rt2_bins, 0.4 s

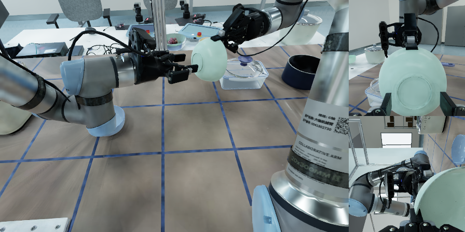R 493 -174 303, -43 90 -6, 2 -5 -100, 3. L 455 -95 255, 42 -89 -18, -90 -43 0, 66. Camera -20 -39 535, 69 -1 -73, -4 -100 -3

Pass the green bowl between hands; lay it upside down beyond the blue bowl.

0 128 128 128 128 128 128 254 130 124 127 128 128 128 62
